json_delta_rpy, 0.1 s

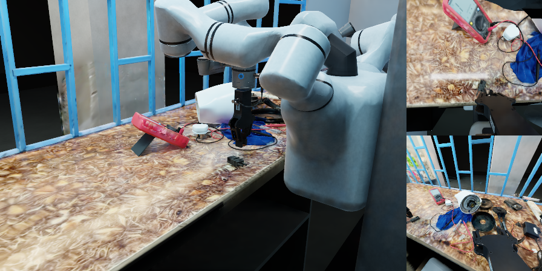R 237 -424 143, 75 29 -59, 37 -93 1, 62. L 218 37 60, 0 0 -100, 0 -100 0, 16. Camera -244 780 372, 59 -74 -32, -78 -62 0

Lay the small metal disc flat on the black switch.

{"left": {"position": {"x": 3.2, "y": 3.5, "z": -5.7}, "grip": 0.22}}
